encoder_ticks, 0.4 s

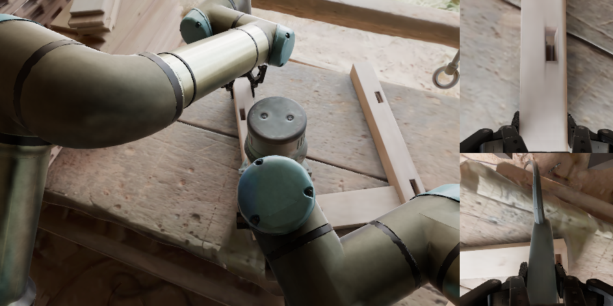R joints 123 -101 132 -132 -100 26, 289 -13 162, 25 -3 -97, -12 99 -6, 35. L joints 66 -44 70 -110 -96 -36, 706 111 28, -14 -4 -99, -23 97 0, 52. Camera 71 -1 768, 50 14 -85, 14 -99 -8
3448,896,3546,546,910,2339,35,2796,1545,2849,795,960,1635,52

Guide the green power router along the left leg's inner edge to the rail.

3452,890,3550,551,910,2342,0,2796,1545,2849,795,960,1635,11
